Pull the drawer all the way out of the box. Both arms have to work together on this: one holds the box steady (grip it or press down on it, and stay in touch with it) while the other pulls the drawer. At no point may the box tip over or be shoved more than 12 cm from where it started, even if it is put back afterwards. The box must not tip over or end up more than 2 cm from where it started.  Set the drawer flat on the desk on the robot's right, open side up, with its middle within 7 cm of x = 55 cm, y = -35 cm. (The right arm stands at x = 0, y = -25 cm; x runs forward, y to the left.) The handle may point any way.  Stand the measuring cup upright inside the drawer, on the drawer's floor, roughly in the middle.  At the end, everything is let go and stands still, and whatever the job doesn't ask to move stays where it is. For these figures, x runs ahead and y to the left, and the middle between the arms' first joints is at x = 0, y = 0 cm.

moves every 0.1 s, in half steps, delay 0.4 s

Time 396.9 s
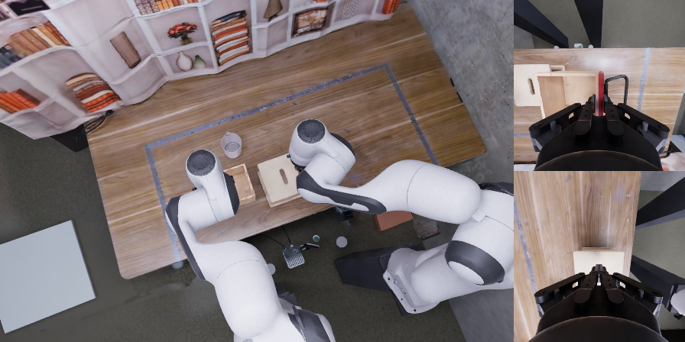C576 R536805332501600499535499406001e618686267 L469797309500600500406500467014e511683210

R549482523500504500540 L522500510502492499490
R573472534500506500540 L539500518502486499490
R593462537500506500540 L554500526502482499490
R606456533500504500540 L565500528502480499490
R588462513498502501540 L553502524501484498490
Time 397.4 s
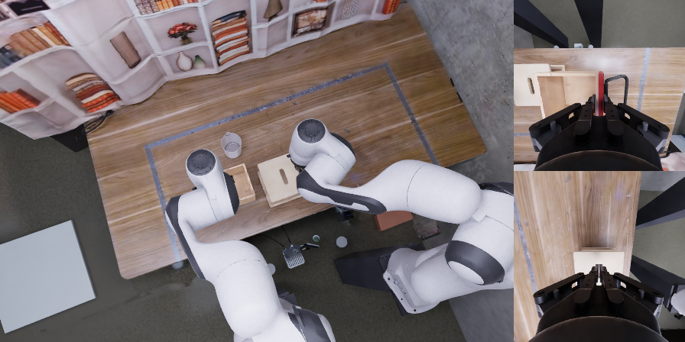C576 R536805333501600499534499406008e618686267 L469797309500600500406500466014e511683210

R587462505496500501540 L562502527501482498490
R588462501496502499539 L572504532501476498490
R597462504496502499530 L585502541501470496490
R584466500496502499522 L574502536503476495490
R589466498494502502513 L579502539501474496490
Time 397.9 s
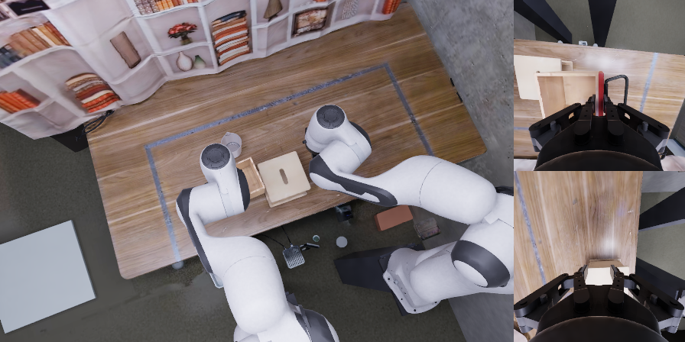C576 R548801343500600502529502404051e622685265 L477796313499600500409499458014e512683211

R593466497494502502505 L579502539501472496490
R602464499494502502500 L588502542501468496490
R586470493 L574502536501476496490
R587470490494502502500 L578502537501474496490
R588470488494502502500 L581502538501472496490
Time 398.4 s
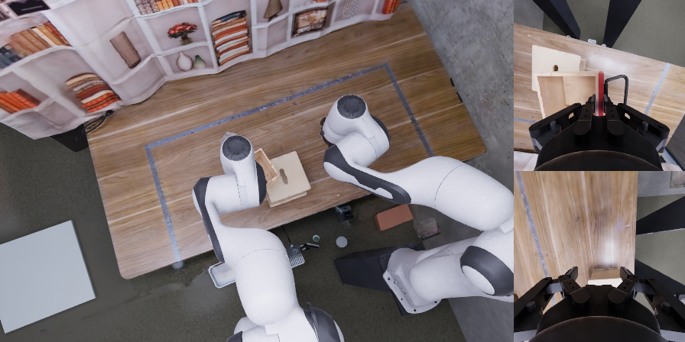C576 R561796347501600502526502403085e626684260 L489796319499600500417499444014e514683213

R598468487494502502500 L588500542501468496490
R583472485 L574500536501474496490
R587472482497502503500 L576500538501474496490
R588472480497502503500 L579500539501472496490
R598470479497502503500 L588500542499468496490
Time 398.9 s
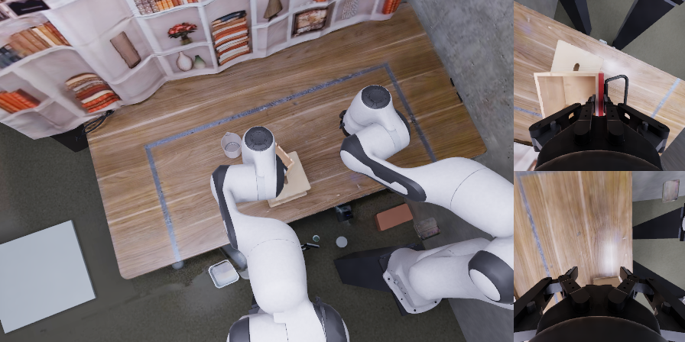C576 R576791351501600502522501403085e630683255 L503796325499600500427499431014e516683217

R583474477 L573500534499474496490
R586474474496504501500 L577500535499474496490
R589476471496508501500 L581502538499472496490
R600476470496510501500 L588500542499468496490
R586480472496506501500 L573500534499474496490
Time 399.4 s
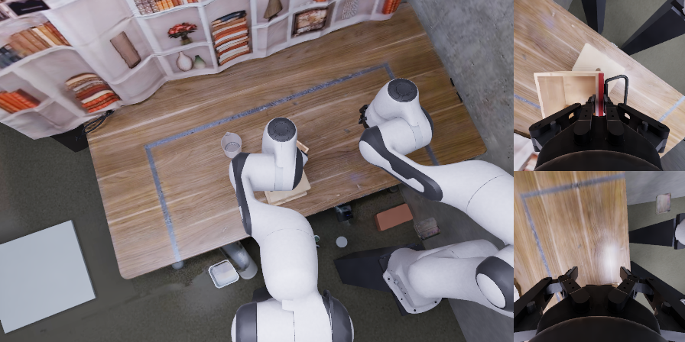C576 R590787354501600502518502402085e634682250 L517796332499600501440500420014e518684222

R591478468496508501500 L578500537499474496490
R592478466496510499500 L581500538499472496490
R602478463498512499500 L588500542499468496490
R585482464498508499500 L574500536499476496490
R588484461498508499500 L578500537499474496490
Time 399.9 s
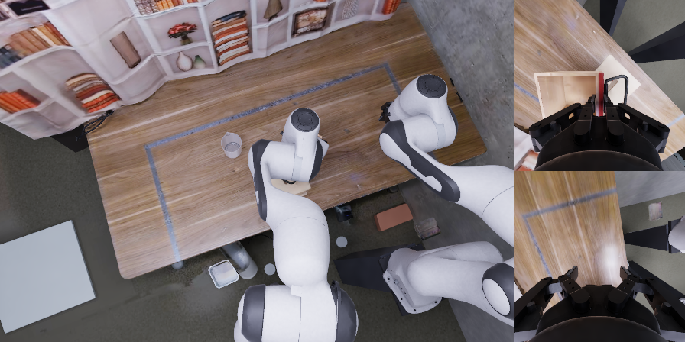C576 R605784354500600501511501401085e637683244 L530796338498600501453500412014e521685228

R589484456498510499500 L579500539499472496490
R599484454498512499500 L588500542499468496490
R583486456498508499500 L574500536499474496490
R584486454498508501500 L576502538499474496490
R585486449498508501500 L579502539499472498490
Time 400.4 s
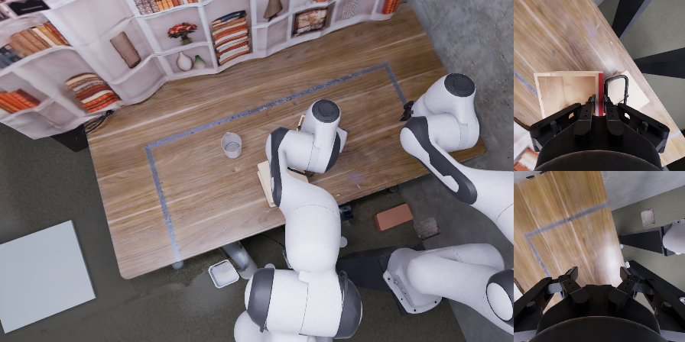C576 R619781353500600501501501400085e639683239 L543796344499600501468500405014e524688235

R595486446498510499500 L586502543499468498490
R579488449498508499500 L572500537498474499490
R578488447498508499500 L569506536498476499490
R579490443498508501500 L565510537498476499490
R588490438498510501500 L570512539500472500490
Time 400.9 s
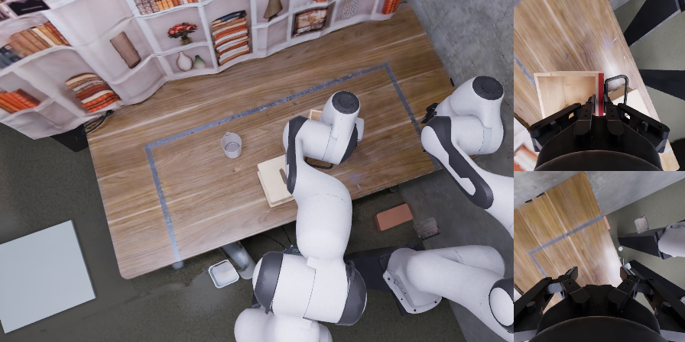C576 R634779350500600501491501400085e640684234 L557797350499600501485501401014e528691241

R573492445498508501500 L558510533500478500490
R573492443498508501500 L565518535500482500490
R574492442498508501500 L570526537500484500490
R582492440496510501500 L580532543500484500490
R565494445496506501500 L568528538500488500490
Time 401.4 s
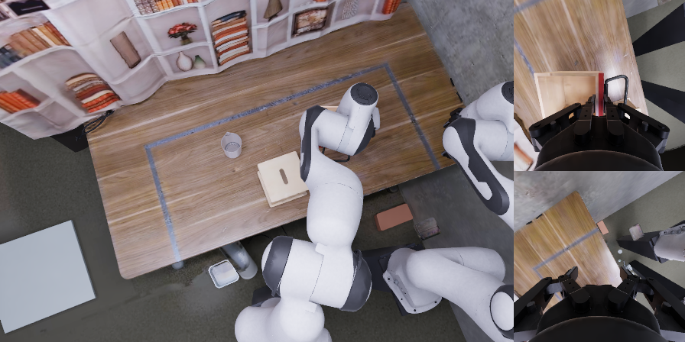C576 R649777345500600501481501402085e640685228 L569798355500600500501500400014e532695248

R556494450498504501500 L568534538501488502490
R546494453498502501500 L568540540501486502490
R546496453498504501500 L574544545501484502490
R537496456 L562536538501488502490
R524498461 L564540539501488502490
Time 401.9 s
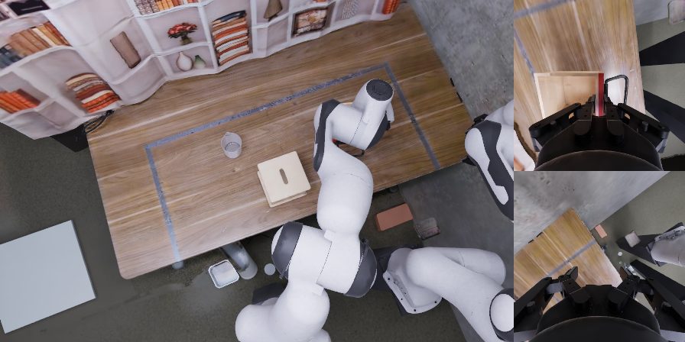C576 R663776340500600501472501404085e640687224 L581803360501600500511500401014e537701255

R509498466 L567542542501486504490
R501500470496494501500 L574546545501484504490
R500500471496494499500 L564536539501488504490
R500500471496494499500 L562546540501488504490
R498500471496494501500 L558550539503488503490
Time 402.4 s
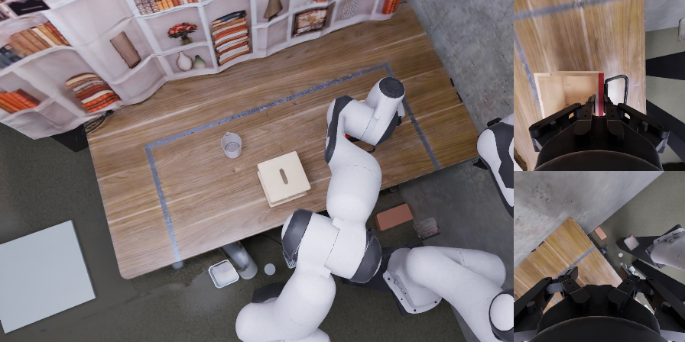C576 R670775337500600501467501406085e639687223 L592810365501600499520499402014e543710262

R499498475 L553552538503488503490
R499498482 L541542532503492503490
R499498490 L528540525503496503490
R499498496 L518536520
L513532517
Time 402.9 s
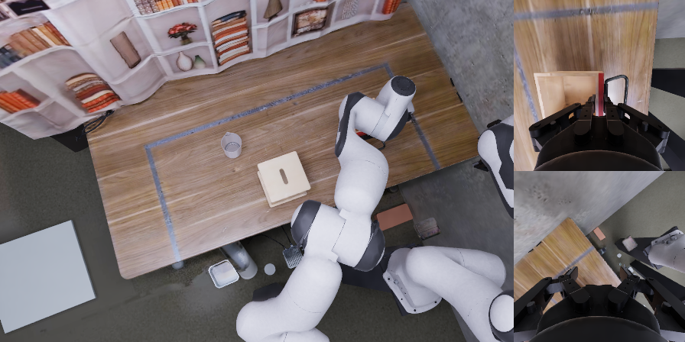C576 R671775335500600500469500405085e639687222 L603819370501600499528498404014e548721269

L511528516
L510522514
L510518512506500505490
L510518512506500505490
L510516512505500503490
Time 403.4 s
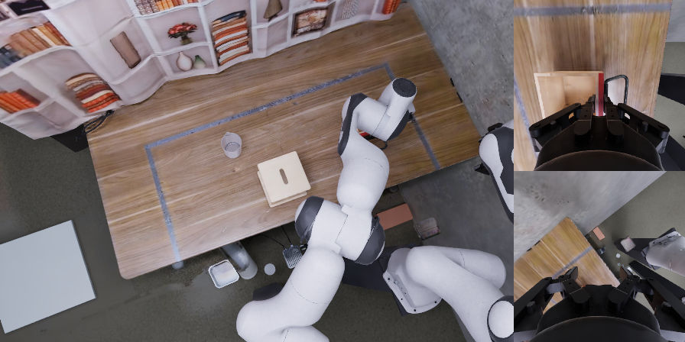C576 R670775333499600500470500405085e639688219 L607827372502600498531497405014e551729272

L510518512507502502490
L510516512507502502490
L507514510507502502490
L507514510507502502490
L507514510507502502490
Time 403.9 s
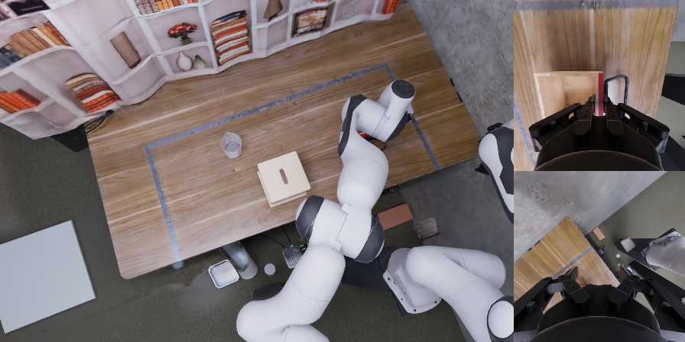C576 R670775333500600500470500405085e639688220 L607831373501600497531497405014e552731273

L507514510507502502490
R501498504 L507514510507502502490
R501498504 L507512508
R501498504 L506508507
R501498504 L503506503
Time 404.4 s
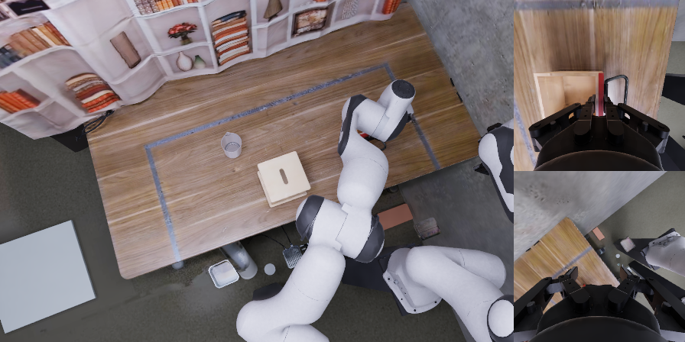C576 R670775333499600499470499405085e639688220 L607831373501600497531497405014e552732273

R501498504 L503506503
L502506501
L501506502
L501506502
L501506502
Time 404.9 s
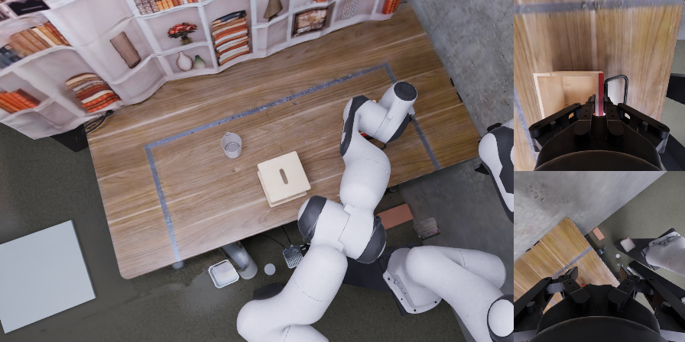C576 R670775333499600499470499405085e639688220 L608832374500600500530500405014e553732273

L500506500
L500506500
L500506500
L500506500
L500506500
L500506500500498500526
L500506500500498500526
L500506500500498500525
L499498498498500501516
L499486498498500501507
L499478498
L497480497
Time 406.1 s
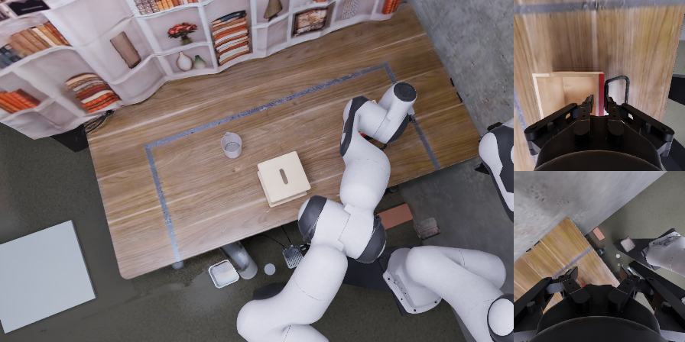C576 R671775333500600499470499405085e639688220 L608834374500600501531501405029e554733273

L495486491
L495492489
L495494489
L495496491
L496498495
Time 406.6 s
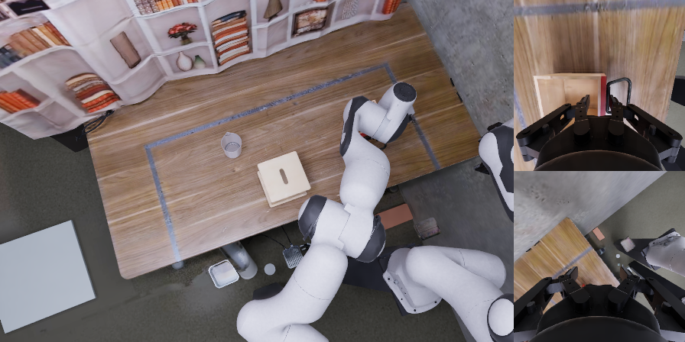C576 R671775333500600499470499405085e639688220 L609834375501600501531501405040e554734274

L498476494
L499454496
L493412496
L489378497
L463380494501490498540
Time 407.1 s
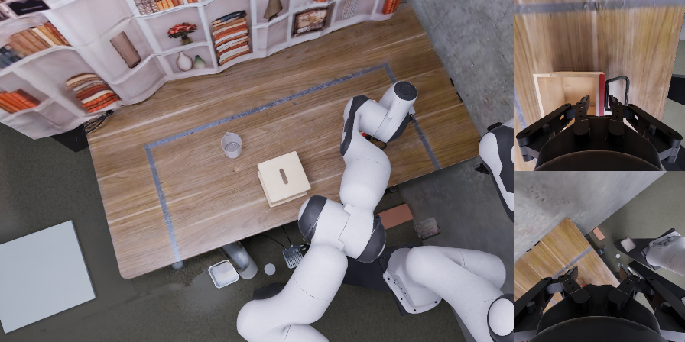C576 R671775333500600499470499405085e639688220 L608832374500600500531500405040e554733273

L435396492501482498540
L411440487501472496540
L396476479501466496532
L396500475500464494522
L403510475502464491513
